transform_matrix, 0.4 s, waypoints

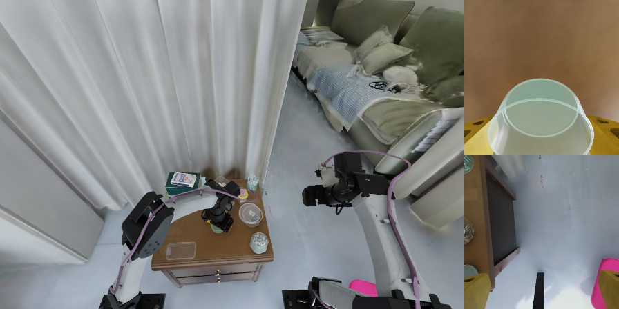R 263 -336 239, 42 0 -91, 0 -100 0, 82. L 273 27 23, 0 1 -100, -50 -86 -1, 64. Camera -89 -11 822, 70 -3 -71, -2 -100 2
right matrix: 0.909 0.001 0.416 0.263 0.000 -1.000 0.002 -0.336 0.416 -0.001 -0.909 0.239; gripper: 0.082
left matrix: 0.864 -0.503 -0.004 0.273 -0.503 -0.864 0.009 0.027 -0.008 -0.005 -1.000 0.023; gripper: 0.064

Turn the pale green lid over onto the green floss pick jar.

right matrix: 0.929 -0.018 0.369 0.294 -0.169 -0.909 0.382 -0.275 0.328 -0.417 -0.847 0.221
left matrix: 0.859 -0.470 0.204 0.288 -0.393 -0.860 -0.326 0.010 0.328 0.200 -0.923 0.085; gripper: 0.051
